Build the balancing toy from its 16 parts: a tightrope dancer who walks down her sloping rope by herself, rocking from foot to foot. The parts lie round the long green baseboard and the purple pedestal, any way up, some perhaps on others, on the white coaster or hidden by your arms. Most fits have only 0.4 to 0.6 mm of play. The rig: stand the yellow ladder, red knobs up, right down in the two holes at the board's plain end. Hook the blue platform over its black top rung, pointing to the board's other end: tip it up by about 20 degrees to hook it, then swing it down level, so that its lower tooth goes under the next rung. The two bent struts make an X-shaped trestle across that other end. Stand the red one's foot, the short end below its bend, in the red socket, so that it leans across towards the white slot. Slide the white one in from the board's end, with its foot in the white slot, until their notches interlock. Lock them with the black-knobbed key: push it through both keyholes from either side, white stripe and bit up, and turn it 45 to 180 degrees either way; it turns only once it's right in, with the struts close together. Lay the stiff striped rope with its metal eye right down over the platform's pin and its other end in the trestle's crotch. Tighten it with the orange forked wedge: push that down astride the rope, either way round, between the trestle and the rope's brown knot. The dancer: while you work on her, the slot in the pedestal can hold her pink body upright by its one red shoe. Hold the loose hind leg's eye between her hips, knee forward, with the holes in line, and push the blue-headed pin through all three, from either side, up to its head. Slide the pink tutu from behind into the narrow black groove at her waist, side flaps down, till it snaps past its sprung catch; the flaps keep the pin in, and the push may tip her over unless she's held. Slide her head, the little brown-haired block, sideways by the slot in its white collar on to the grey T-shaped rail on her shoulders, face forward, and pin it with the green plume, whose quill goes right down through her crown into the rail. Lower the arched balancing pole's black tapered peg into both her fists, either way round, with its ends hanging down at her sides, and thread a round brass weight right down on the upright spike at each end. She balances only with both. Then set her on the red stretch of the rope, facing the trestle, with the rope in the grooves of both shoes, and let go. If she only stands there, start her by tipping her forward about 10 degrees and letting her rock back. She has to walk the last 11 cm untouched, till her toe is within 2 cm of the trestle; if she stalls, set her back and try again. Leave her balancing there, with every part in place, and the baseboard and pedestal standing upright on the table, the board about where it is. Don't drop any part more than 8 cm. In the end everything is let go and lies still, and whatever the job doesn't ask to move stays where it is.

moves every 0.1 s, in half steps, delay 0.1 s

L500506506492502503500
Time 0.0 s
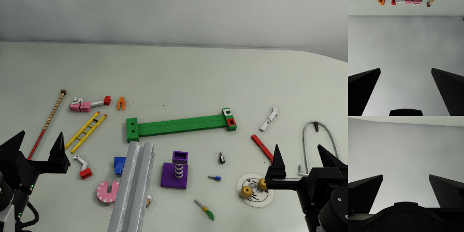C548 R565623339503505600400505503088 L421626351503502600400500503088

L499510512486502505500
L495520520476500506500
L496528524469502508500
L498538530461504509493
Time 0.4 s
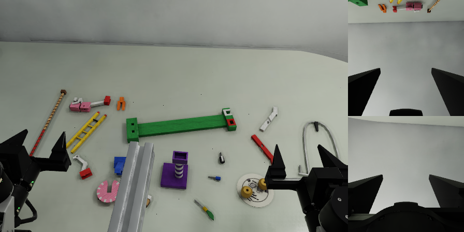C548 R565623339503505600400505503088 L422629353506514599400497507088

L494544534457504509493
L497548536455504509493
L495548536455504509500
L498548534455506509495
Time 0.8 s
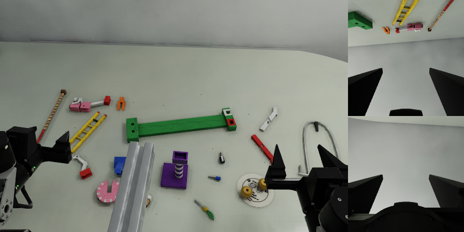C548 R565623339503505600400505503088 L422635359509539592401492513079

L500548534457506509500
L500546534457506509495
L500548534455506509500
L500546534457506509495
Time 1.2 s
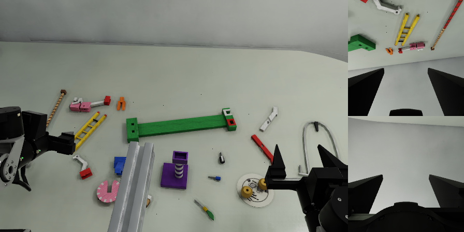C548 R565623339503505600400505503088 L422642365509563577402490520074

L500546534457506511500
L500546534457506511495
L502544534457506511500
L502544534459508511495
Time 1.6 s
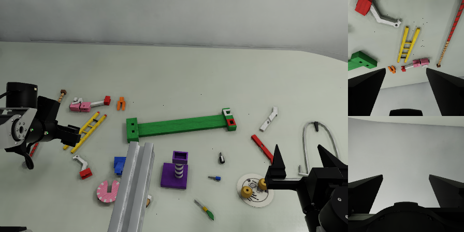C548 R565623339503505600400505503088 L422649371508582557404490527068

L502544534459508511500
L500546534459506511500
L500546534459508513500
L502546534457508513494
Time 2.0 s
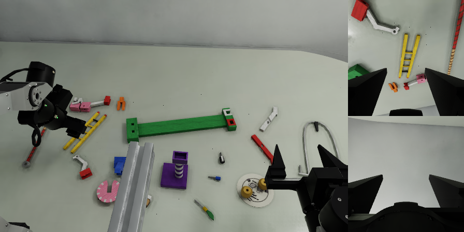C548 R565623339503505600400505503088 L423655376504594534406492534065

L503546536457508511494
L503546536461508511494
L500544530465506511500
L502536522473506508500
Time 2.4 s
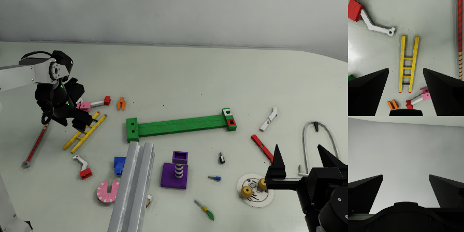C548 R565623339503505600400505503088 L423661382499600509408496540058

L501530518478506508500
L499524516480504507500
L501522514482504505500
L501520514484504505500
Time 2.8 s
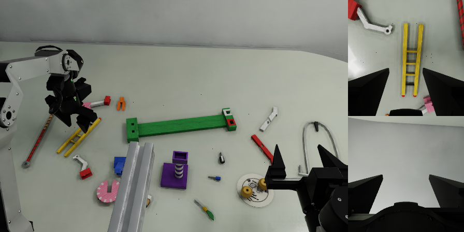C548 R565623339503505600400505503088 L423665385496600496409498542058

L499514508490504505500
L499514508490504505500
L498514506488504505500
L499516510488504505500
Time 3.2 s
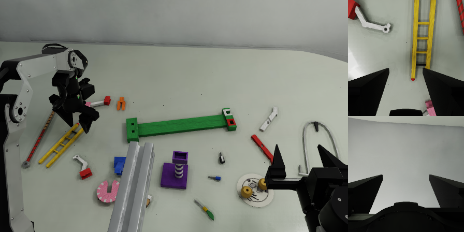C548 R565623339503505600400505503088 L423667386495599489410500544058

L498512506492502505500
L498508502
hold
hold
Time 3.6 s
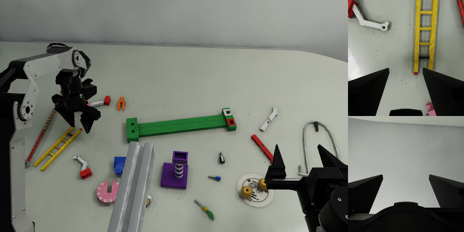C548 R565623339503505600400505503088 L423668387494599486411501545058

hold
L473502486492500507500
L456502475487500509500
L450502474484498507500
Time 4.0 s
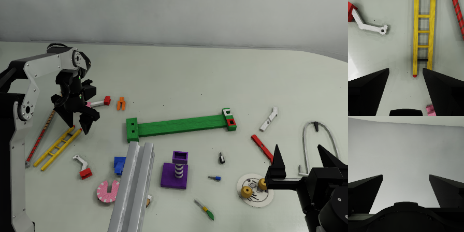C548 R565623339503505600400505503088 L420668385490598482411499546058

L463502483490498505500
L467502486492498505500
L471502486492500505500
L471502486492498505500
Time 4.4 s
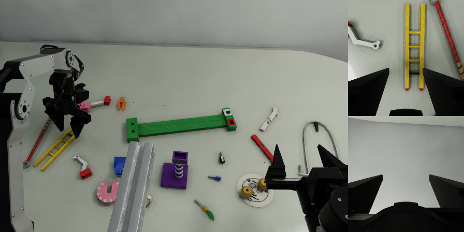C548 R565623339503505600400505503088 L415668382487596476411499546058

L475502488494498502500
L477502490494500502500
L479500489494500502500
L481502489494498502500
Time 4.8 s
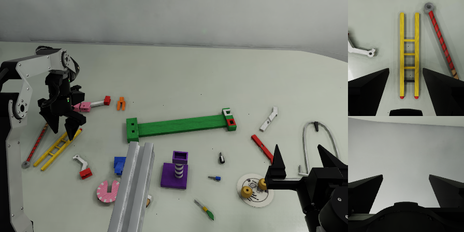C548 R565623339503505600400505503088 L411668380485595473411500546058

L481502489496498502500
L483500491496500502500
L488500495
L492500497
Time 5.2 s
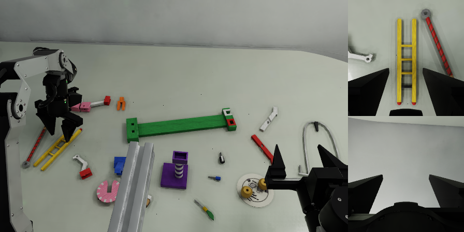C548 R565623339503505600400505503088 L409668378484594471411500546058

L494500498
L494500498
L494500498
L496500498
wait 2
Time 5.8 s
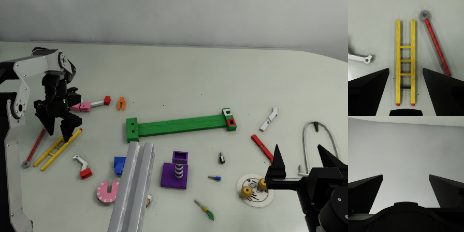C548 R565623339503505600400505503088 L409668378484594470411500546058

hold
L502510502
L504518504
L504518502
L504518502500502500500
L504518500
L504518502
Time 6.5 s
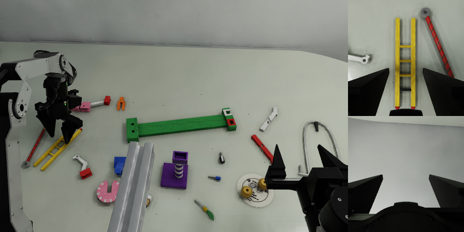C548 R565623339503505600400505503088 L409671379484594470411500546058

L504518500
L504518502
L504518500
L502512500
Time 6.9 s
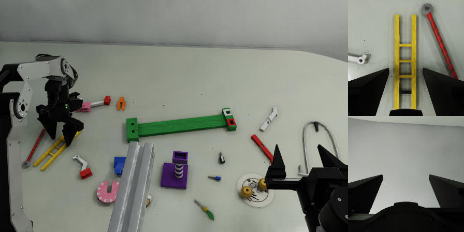C548 R565623339503505600400505503088 L409674379484594470411500546058

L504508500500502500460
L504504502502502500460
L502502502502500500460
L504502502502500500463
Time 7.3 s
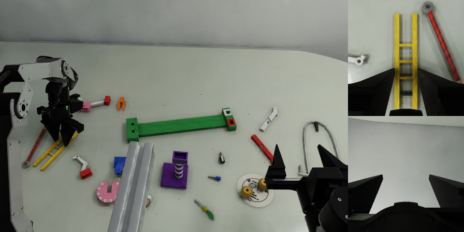C548 R565623339503505600400505503088 L409675378484594470411500546037

L504502502502500500463
L504502502500500500463
L502502502
hold
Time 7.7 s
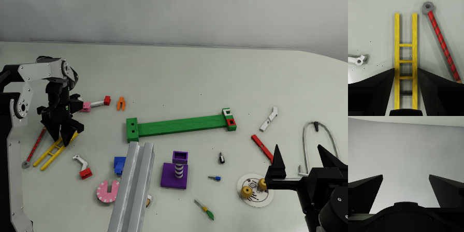C548 R565623339503505600400505503088 L409675378484594470411500546037

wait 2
L502488502
L502476502
L506462502504502498490
L508454503508504493490
L516448505511506487490
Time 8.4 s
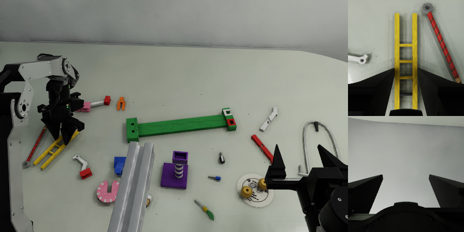C548 R565623339503505600400505503088 L410672379485595471412500548037

L525448506513508483490
L531456506518512479490
L537462507522514474490
L537464507522514472490
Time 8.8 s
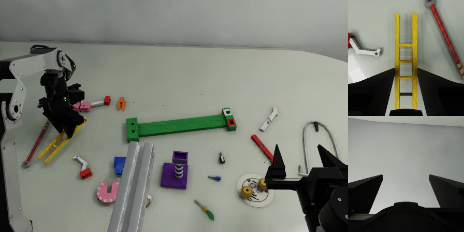C548 R565623339503505600400505503088 L416666380497598481417508555037

L537464507522514472490
L537464509524514472490
L537466507524514472490
L537466507522514472490
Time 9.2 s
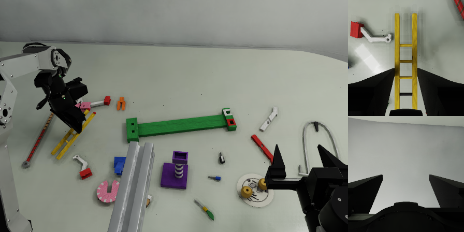C548 R565623339503505600400505503088 L425662383516599495427515566037

L535466507522514472490
L533466510522512470490
L533466508522512470490
L533468508522514472490
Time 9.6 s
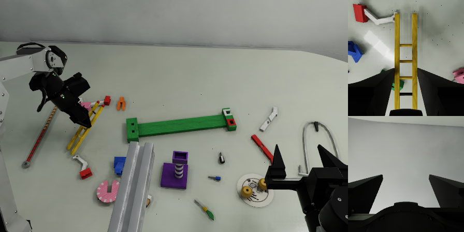C548 R565623339503505600400505503088 L433657385537593505438520576037

L534468506522514472490
L535470507522512472490
L533470508522514472490
L534470506522514472490
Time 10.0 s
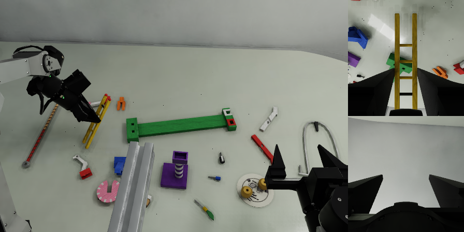C548 R565623339503505600400505503088 L442653386555582513452519585037

L536470505520514472490
L536472505520514472490
L537474507520514472490
L538474505520516472490
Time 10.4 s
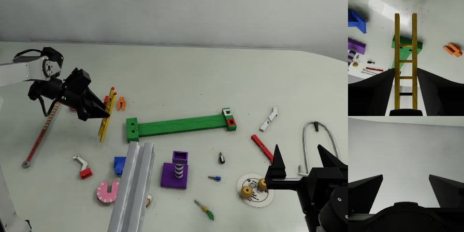C548 R565623339503505600400505503088 L450648388572567517464515592037

L538474505520516472490
L539476507520516472490
L536482505518514475490
L524490502511508483490
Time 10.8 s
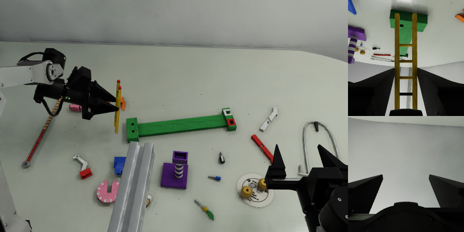C548 R565623339503505600400505503088 L458643391585549517477506597037

L520494499509508485490
L520494501509508483490
L516496501507508487490
L514504499505506490490
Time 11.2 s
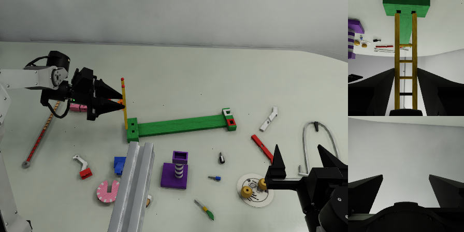C548 R565623339503505600400505503088 L462642391590540515482502598037

L512506499505506492490
L508506497504504494490
L504508498
L502510498
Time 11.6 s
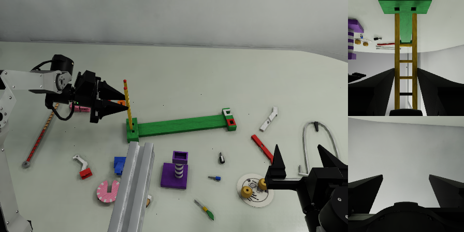C548 R565623339503505600400505503088 L464644391592536514485499599037

L500510498
L500504498
hold
L498496498
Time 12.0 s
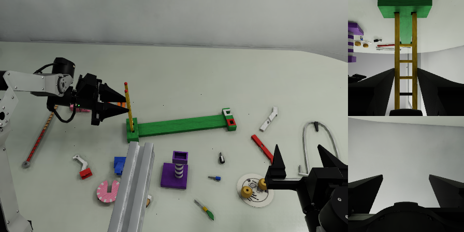C548 R565623339503505600400505503088 L464646391592536514485500599037

L498494498
L498494498
L498496498
hold
hold
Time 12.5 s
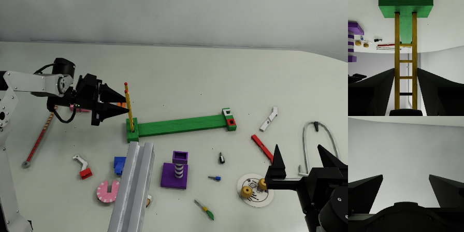C548 R565623339503505600400505503088 L464646391593535514485500599037

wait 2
L498500504502498498490
L496502506
L498504502
L500504500
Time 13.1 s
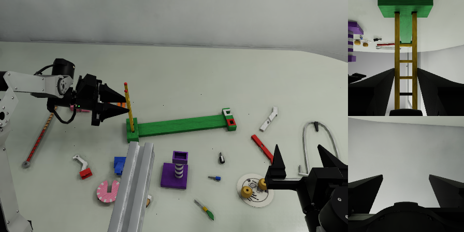C548 R565623339503505600400505503088 L464646391593534515485499599037

L498504500
L496504500
L496504502
L494504504
L498504504
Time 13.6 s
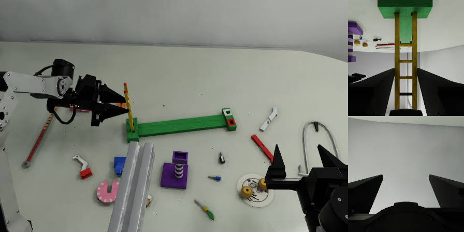C548 R565623339503505600400505503088 L463646391593534515485500599037

L502504504
L504504502
L506506500
L502506498
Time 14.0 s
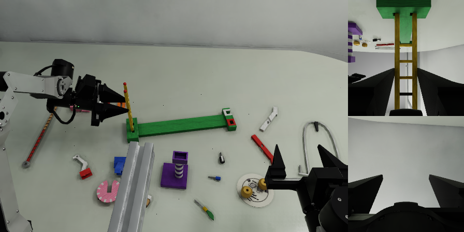C548 R565623339503505600400505503088 L463646392593534515484499599037

L498508496
L498508498
L496508498
L500508498
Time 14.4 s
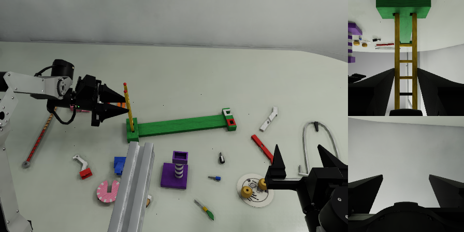C548 R565623339503505600400505503088 L463646391593534515485498599037

L502510500
L502510500
L502510500
L502510500
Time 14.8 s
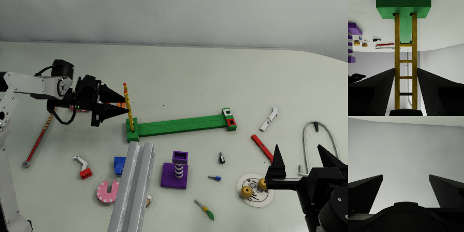C548 R565623339503505600400505503088 L463646391593534515484499599037

L502510500
L502510498
L502510498
L502508498
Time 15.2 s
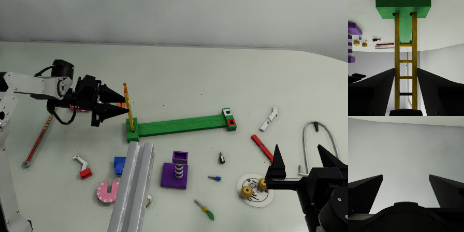C548 R565623339503505600400505503088 L463646391593533515484498599037

L502508498
L502508498
L500508498
L500504498
L500502498
L498498500
L498494500
L498492498
L498488500
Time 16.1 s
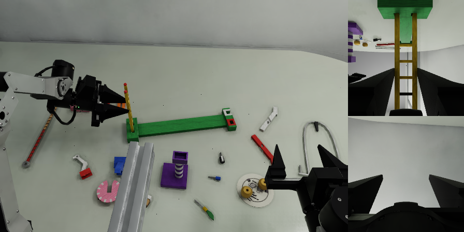C548 R565623339503505600400505503088 L464646391593534515485500599037

L498488502
L498488502
L498490502
L500494500
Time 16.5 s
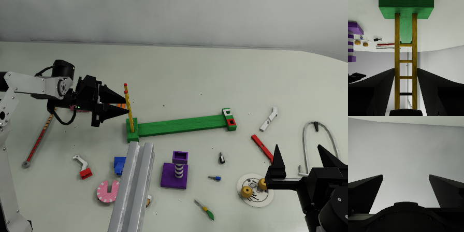C548 R565623339503505600400505503088 L464646391593534514485500599037

L498494500
L492494503
L492492505
L494492506
L498494506
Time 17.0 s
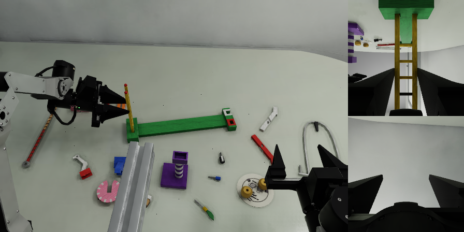C548 R565623339503505600400505503088 L464647391593534514485500599037

L502496504
L502496500
L500494498
L496492498
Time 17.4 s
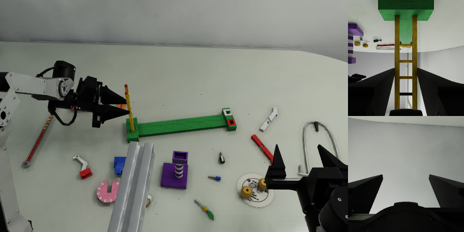C548 R565623339503505600400505503088 L464647391593534515485500599037

L492490501
L492492503
L492490505
L496492506
